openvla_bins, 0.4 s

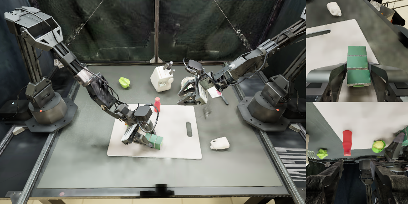R 109 -14 735, -77 37 52, -16 67 -72, 45. L -1 148 701, 72 65 25, -36 65 -67, 36. Camera 626, 0 -72 -70

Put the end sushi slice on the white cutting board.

100 190 83 126 145 130 255 128 128 128 128 128 128 0
